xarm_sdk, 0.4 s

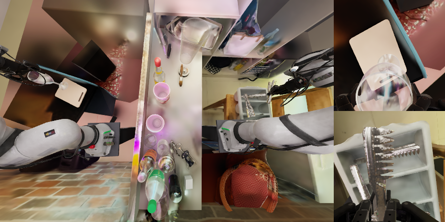R 272 -828 211, -16 7 -99, -28 -96 -2, 21. L 397 880 272, 2 -2 -100, 66 -75 2, 84. Camera 58 22 905, 13 -3 -99, -2 -100 3
right.set_servo_cartesian([271.9, -828.4, 210.6, -178.9, 9.9, -16.1])
right.set_gripper_position(197)
left.set_servo_cartesian([397.0, 880.1, 271.8, 178.6, 0.0, 41.0])
left.set_gripper_position(798)

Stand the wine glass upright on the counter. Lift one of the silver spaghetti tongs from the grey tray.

right.set_servo_cartesian([273.3, -828.7, 211.3, -180.0, 10.4, -16.8])
right.set_gripper_position(0)
left.set_servo_cartesian([397.1, 883.1, 275.0, 180.1, 0.1, 41.5])
left.set_gripper_position(419)
